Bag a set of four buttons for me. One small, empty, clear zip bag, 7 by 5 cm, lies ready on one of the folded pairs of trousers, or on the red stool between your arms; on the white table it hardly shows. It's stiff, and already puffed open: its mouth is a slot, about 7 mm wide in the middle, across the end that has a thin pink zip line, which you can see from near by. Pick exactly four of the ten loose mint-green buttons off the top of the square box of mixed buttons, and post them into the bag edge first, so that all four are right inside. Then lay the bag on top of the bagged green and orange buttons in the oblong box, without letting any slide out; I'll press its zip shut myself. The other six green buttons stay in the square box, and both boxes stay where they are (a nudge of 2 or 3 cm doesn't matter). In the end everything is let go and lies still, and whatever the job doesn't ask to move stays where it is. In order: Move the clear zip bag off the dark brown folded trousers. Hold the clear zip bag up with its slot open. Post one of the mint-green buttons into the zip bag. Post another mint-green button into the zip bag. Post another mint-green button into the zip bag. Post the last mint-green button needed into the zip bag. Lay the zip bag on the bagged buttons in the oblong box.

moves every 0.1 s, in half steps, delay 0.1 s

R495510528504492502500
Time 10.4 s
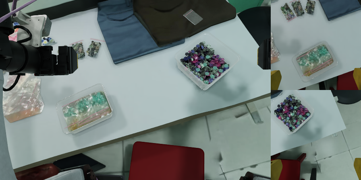C564 R567610320502588547600501494094 L431609326504589546600498496094

R490520555508486503500
R485530579511480505500
R479534594515474506500
R476530600519472506500
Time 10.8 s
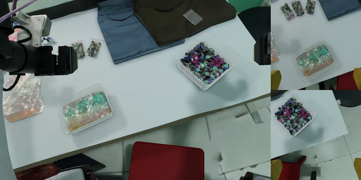C564 R567614328498588548600503499094 L431609326504589546600498496094

R479514576517476506500
R477512576518476504500
R477516580520474504500
R473524592519472506500
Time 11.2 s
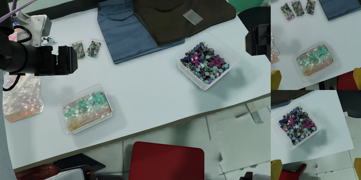C564 R565618339492584554600504509094 L431609326504589546600498496094

R475524578515476506500
R474524582517474506500
R472522583519474506500
R469526591521472507500
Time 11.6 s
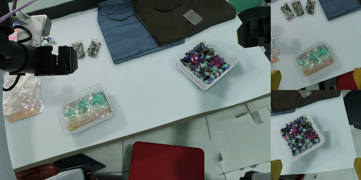C564 R563623350484581557598506518094 L431609326504589546600498496094

R471522577518474504500
R471522577520474504500
R470520581522472505500
R469524591524472505500
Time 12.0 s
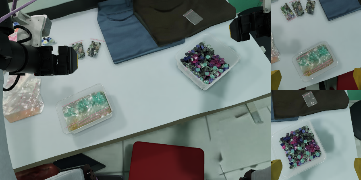C564 R561628361477577560596506528094 L431609326504589546600498496094

R471518577520474504500
R470512581522472505500
R470502585526470505500
R468502587528468505500
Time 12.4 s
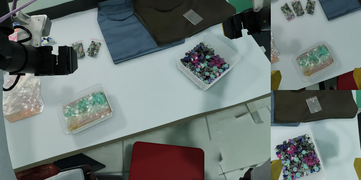C564 R559635372470573561592507538094 L431609326504589546600498496094

R464514586526468505500
R462518584526468505500
R468508569524472503500
R469506561522478503500
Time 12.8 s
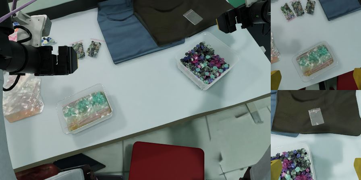C564 R556642384461568562587505549094 L431609326504589546600498496094

R472502553518482502500
R472502553518484504500
R473504543514486504500
R476506533510488503500
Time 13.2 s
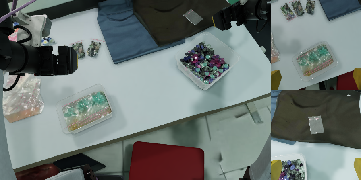C564 R554644390458564564585503553094 L431609326504589546600498496094

R476502529508490503500
R478500530508492501500
R479502526508492503500
R479506524506492503500
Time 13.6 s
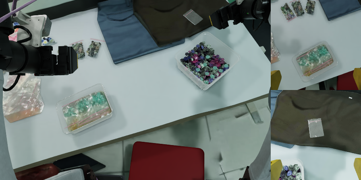C564 R552646393457563564584502554094 L431609326504589546600498496094

R481506524506494503500
R481506524506494503500
R484500518506494503500
R486496516504494502500
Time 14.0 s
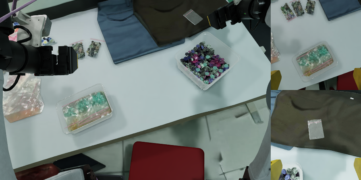C564 R551648395456563564583502555094 L431609326504589546600498496094

R488494513504496502500
R487494511504496502500
R487500507
R487500507
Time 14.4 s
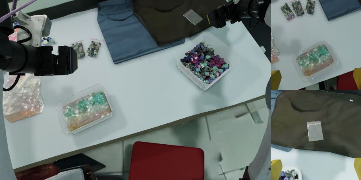C564 R551647396456563565583501555094 L431609326504589546600498496094

R487500507
R491500505
R496498504
R498496502
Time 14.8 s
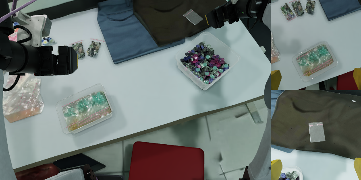C564 R550647396455562564583502556094 L431609326504589546600498496094

R500496502
hold
hold
hold
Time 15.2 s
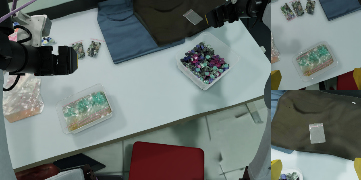C564 R550647396454561564582502557094 L431609326504589546600498496094

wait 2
R488516519500500500470
R472532537498500500470
R459550554498502500484
R453562557
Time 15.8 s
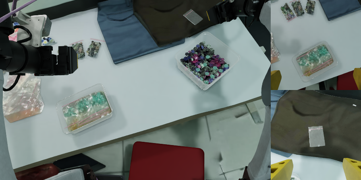C564 R546650401453561564581501558065 L431609326504589546600498496094

R461558554496506498500
R474550551498508498500
R483540546498510496500
R489534541498510496500
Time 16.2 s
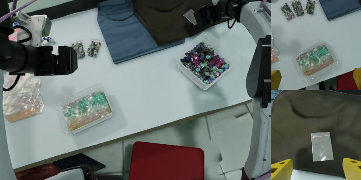C564 R538660409453562563581503559065 L431609326504589546600498496094

R490530533498508496500
R493526523498508498500
R498528516496508498500
R500524514496506498500
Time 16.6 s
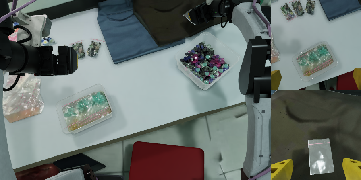C564 R536663413454562563582502558065 L431609326504589546600498496094

R500520516498506498500
R499520512498506498500
R499524508496506498500
R497522510496506498500
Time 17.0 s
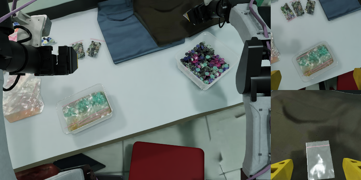C564 R535666415454562564582502557065 L431609326504589546600498496094

R499520512498506498500
R501516508498506498500
R504512504496506498500
R506508503498504498500
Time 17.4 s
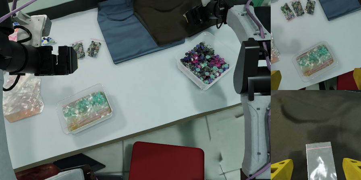C564 R534667417454562564582502557065 L431609326504589546600498496094

R506506503
R506510499496504498500
R506510499496504498500
R506508499496504498500
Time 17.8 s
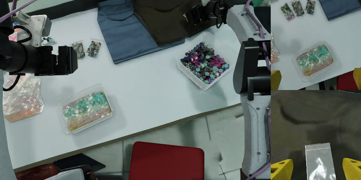C564 R534667417455562564582502557065 L431609326504589546600498496094

R504508498
R502508498
R500506498
hold
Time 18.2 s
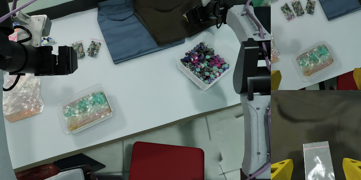C564 R535668417456563564583502555065 L431609326504589546600498496094

hold
hold
hold
R495510505
R491522511
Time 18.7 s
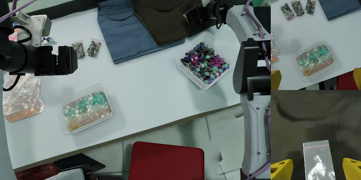C564 R535668417456563564583502555065 L431609326504589546600498496094

R491522511
R493526509
R495520509
R497514512
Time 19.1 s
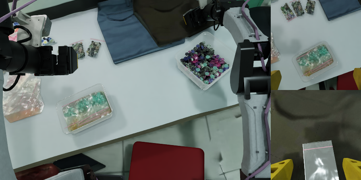C564 R533673418456564563583503556065 L431609326504589546600498496094

R497510512
R497510512
R495510511
R497508510
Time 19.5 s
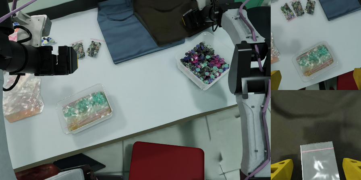C564 R533675420456564563583502556065 L431609326504589546600498496094

R497508508
R497504506
R497500506
R495496505
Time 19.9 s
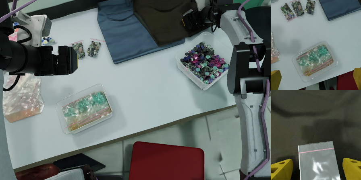C564 R533677420456564563583502555065 L431609326504589546600498496094

R495498505
R496498504
R496498504
R496496504
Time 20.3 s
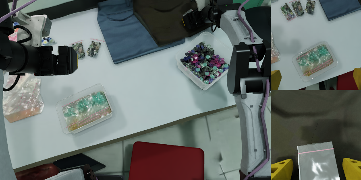C564 R533677420457564563583502555065 L431609326504589546600498496094

R496496504
R496498504
R496498504
R496498502
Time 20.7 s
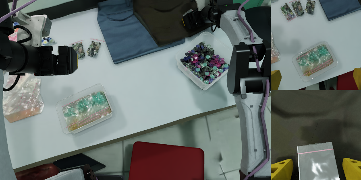C564 R533677420457564564584502555065 L431609326504589546600498496094

R496498502
R496498500
hold
hold
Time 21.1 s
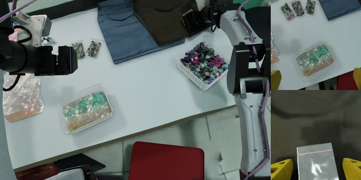C564 R533677421457563564584502555065 L431609326504589546600498496094

hold
hold
hold
hold
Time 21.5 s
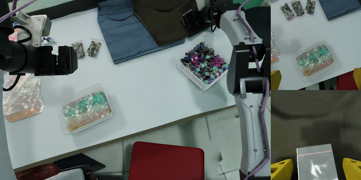C564 R533676421457563564584501555065 L431609326504589546600498496094

hold
hold
hold
hold
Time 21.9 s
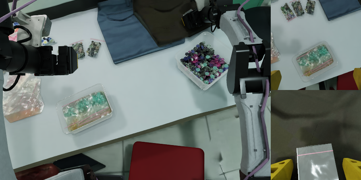C564 R532677421457563564584501555065 L431609326504589546600498496094

hold
R498498498500500500495
R498498498500500500495
R498498496498500500492
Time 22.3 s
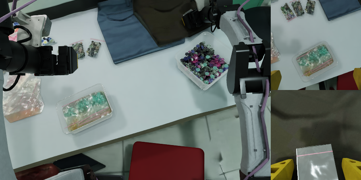C564 R532677421457562565584501555061 L431609326504589546600498496094

R499498494496500500492
R499498494496500500492
R503498494496500500492
R503498494496500500492
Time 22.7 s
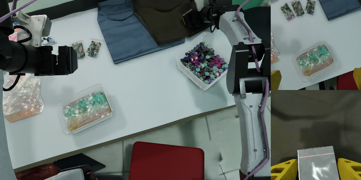C564 R532677421456562565583500555052 L431609326504589546600498496094

R503498494496500500492
R504498496496500500495
R504498496498500500506
R504470496
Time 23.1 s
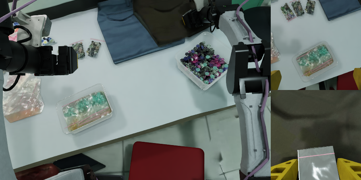C564 R531677420456563563583502556051 L431609326504589546600498496094

R507444495
R500402480
R493364473506502499500
R479338453510500497500
